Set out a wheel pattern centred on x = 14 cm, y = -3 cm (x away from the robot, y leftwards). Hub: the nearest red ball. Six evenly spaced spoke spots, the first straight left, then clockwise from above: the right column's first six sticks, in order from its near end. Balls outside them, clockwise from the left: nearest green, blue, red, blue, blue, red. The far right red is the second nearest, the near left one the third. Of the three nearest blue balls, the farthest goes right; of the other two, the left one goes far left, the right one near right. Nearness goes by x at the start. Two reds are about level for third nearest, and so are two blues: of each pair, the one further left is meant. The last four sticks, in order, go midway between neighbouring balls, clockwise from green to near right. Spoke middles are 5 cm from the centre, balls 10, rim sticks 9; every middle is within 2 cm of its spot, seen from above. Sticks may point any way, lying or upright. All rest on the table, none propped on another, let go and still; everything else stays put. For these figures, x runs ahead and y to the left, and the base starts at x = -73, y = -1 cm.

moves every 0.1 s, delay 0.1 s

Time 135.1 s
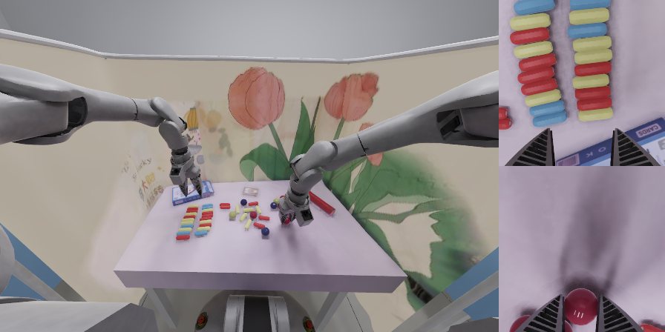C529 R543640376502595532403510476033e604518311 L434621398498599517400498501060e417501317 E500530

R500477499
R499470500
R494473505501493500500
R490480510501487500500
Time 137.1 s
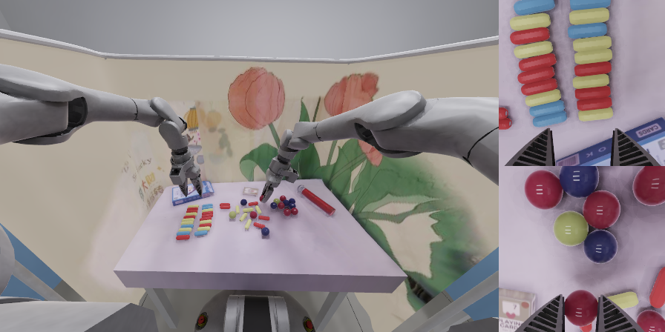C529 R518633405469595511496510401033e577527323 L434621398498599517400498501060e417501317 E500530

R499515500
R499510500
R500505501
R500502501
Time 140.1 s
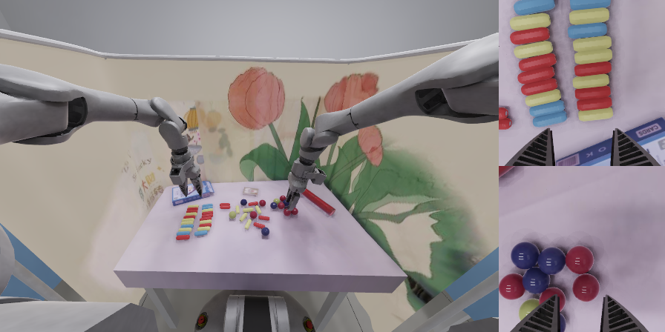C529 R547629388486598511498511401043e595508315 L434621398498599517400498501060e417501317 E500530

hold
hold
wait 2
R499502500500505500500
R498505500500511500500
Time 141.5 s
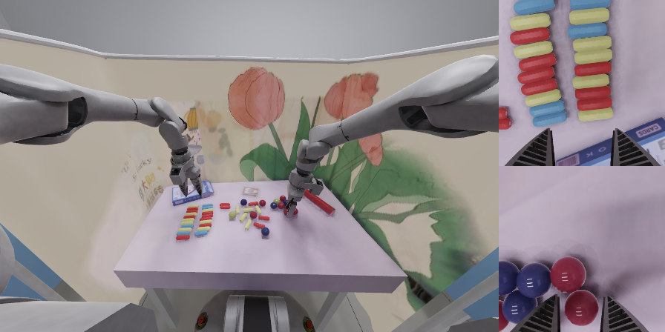C529 R547640388489599512484510402043e593515318 L434621398498599517400498501060e417501317 E500530

R498501501
R498501501
R498501501
R498501501
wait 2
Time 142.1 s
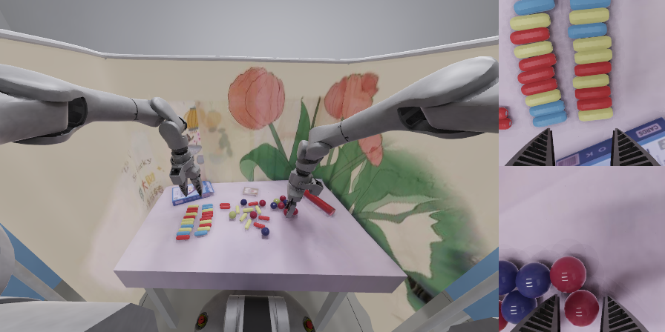C529 R547641388488599512484510402043e593515318 L434621398498599517400498501060e417501317 E500530

hold
R500500500500500500495
R500500500500500500495
R500500500500500500491
R500500500500500500491
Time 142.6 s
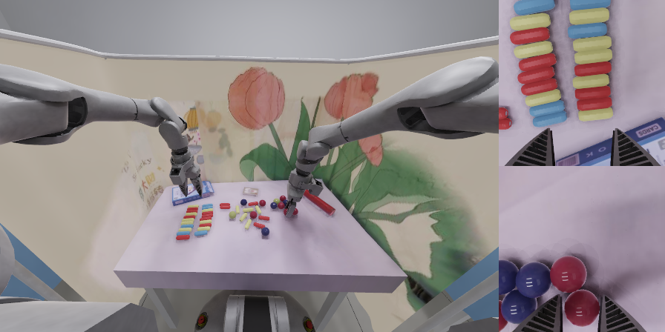C529 R547641388488599512484510402038e593515318 L434621398498599517400498501060e417501317 E500530

R500500500500500500491
R500500500500500500495
R500500500500500500495
R500493500500500500495
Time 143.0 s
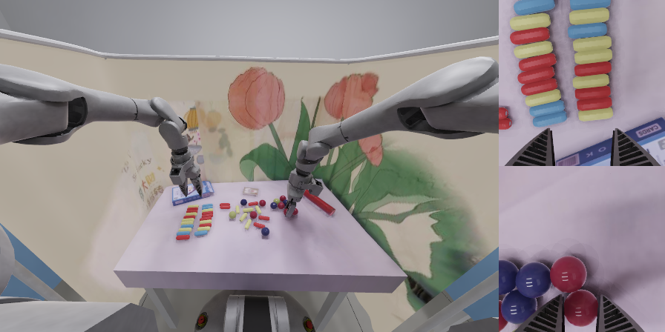C529 R547641388488599512484510402034e593515318 L434621398498599517400498501060e417501317 E500530

R500486500500500500506
R500477499
R501472499
R491475495500499500500
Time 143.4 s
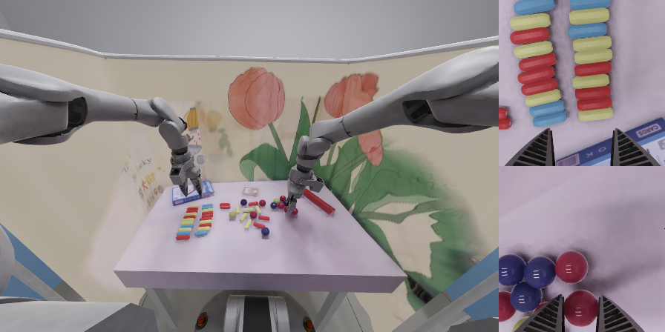C529 R547635388488599512485510402034e593512317 L434621398498599517400498501060e417501317 E500530

R482481490500498500500
R467490481500495500500
R456496476500493500500
R447499469500492500500
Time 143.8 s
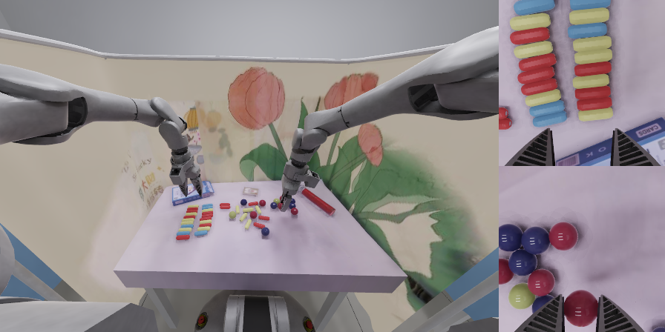C529 R539629385487598512489511401034e592507317 L434621398498599517400498501060e417501317 E500530

R443500466500491499500
R441501464499490499500
R441502465499489499500
R448503467499491499500
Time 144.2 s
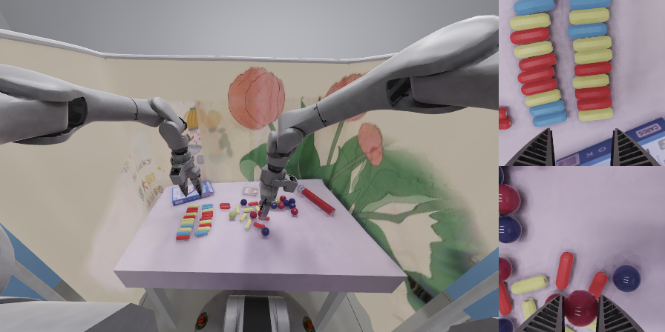C529 R511628372485598510504511401034e580505320 L434621398498599517400498501060e417501317 E500530

R454503469500492499500
R468506478500494499500
R479509484499496499500
R492516492
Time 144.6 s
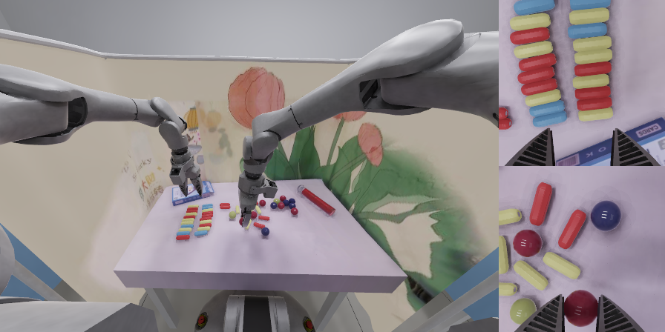C529 R493629363484598509515511402034e568507322 L434621398498599517400498501060e417501317 E500530

R499522496
R502524498
R502523499
R502516499
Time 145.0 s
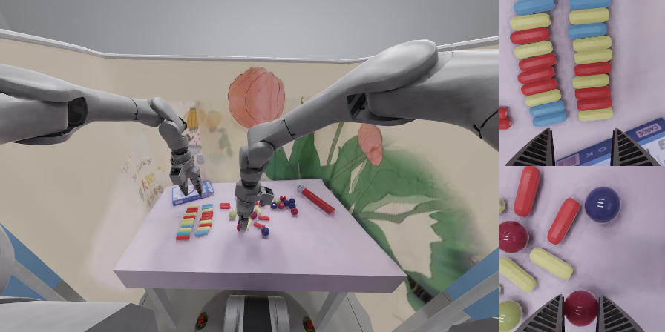C529 R491637361485598508515511402034e566511324 L434621398498599517400498501060e417501317 E500530

R502511499
R502506501
R502503501
R502501501
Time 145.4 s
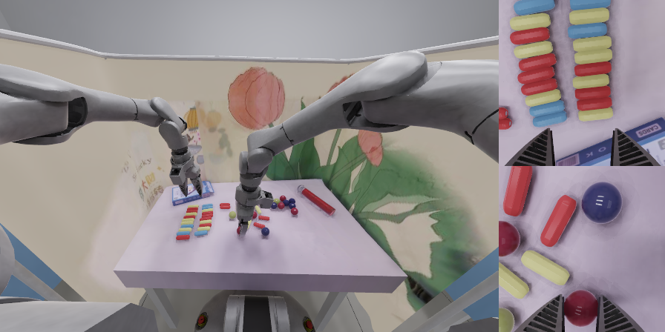C529 R491640361484598508515510402034e565514324 L434621398498599517400498501060e417501317 E500530

R502501500
R502501500
R502501500
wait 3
R501500500500500500514
